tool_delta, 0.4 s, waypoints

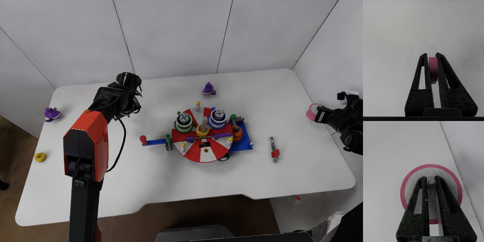R 536 588 404, 11 51 85, 99 1 -13, 7. L -224 630 416, -26 87 41, 83 -1 55, 8. Camera 688, 0 86 51, 100 0 0

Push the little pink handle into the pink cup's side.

R505502498500501500493 L498499500501499500492
